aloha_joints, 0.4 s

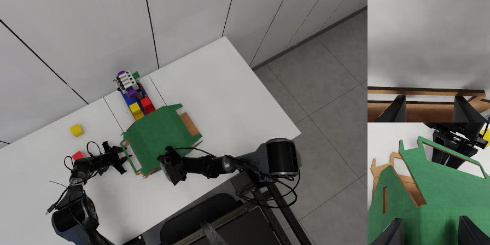R joints 60 96 -35 23 -21 -69, 234 27 125, 53 62 -58, 75 -3 66, 42. L joints 0 123 -66 -59 48 -52, 376 152 18, 7 -64 -76, 99 10 1, 36. Camera 79 19 1038, 27 -16 -95, -51 -86 0
[-0.008, 2.148, -1.160, -1.021, 0.843, -0.909, 0.36, 1.053, 1.672, -0.608, 0.396, -0.370, -1.213, 0.42]

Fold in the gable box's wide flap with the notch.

[0.057, 1.953, -1.158, -0.861, 0.954, -0.946, 0.36, 0.988, 1.276, -0.354, 0.302, -0.424, -1.095, 0.33]
